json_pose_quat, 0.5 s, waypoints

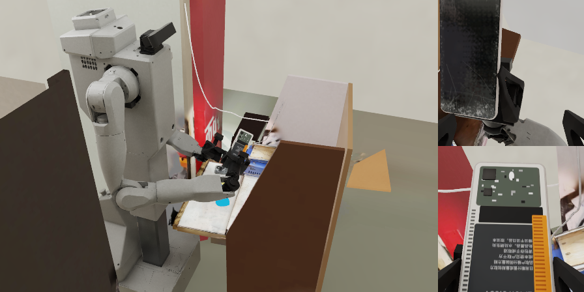R 431 132 251, -17 97 19, 87 24 -44, 73. L 341 147 227, 68 -46 57, -73 -35 59, 89. Camera 912 -1376 1370, -29 77 -56, 93 36 0
{"right": {"position": [0.431, 0.132, 0.251], "rotation": [0.690, -0.508, -0.380, -0.348], "gripper": 0.073}, "left": {"position": [0.341, 0.147, 0.227], "rotation": [0.567, 0.462, 0.045, 0.681], "gripper": 0.089}}

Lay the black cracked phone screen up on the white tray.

{"right": {"position": [0.403, 0.107, 0.248], "rotation": [0.756, -0.457, -0.215, -0.416], "gripper": 0.056}, "left": {"position": [0.370, 0.147, 0.246], "rotation": [0.590, 0.424, 0.043, 0.686]}}
